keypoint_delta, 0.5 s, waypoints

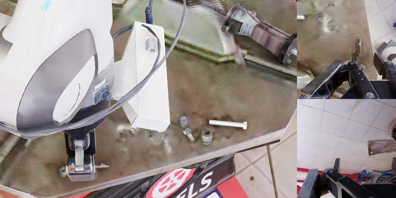R 596 909 27, 25 87 42, -85 -1 52, 88. L -77 781 469, 0 100 -1, 5 -1 -100, 36. Camera 810, 0 81 59, 100 -1 0

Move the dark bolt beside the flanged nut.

L501514504501501507501499498
